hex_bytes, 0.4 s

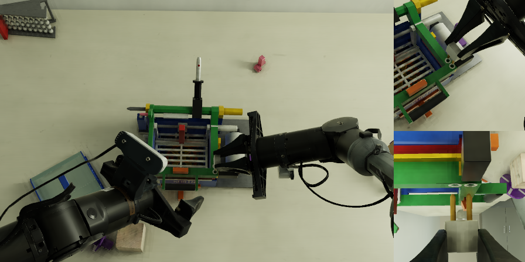R 75 716 268, -87 49 0, 0 0 -100, 23. L -16 623 189, 56 69 46, 75 -20 -62, 99. Camera 849, 3 91 42, 100 -4 0

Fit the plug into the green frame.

80E81180E81F82C832FFF800800800800800800010
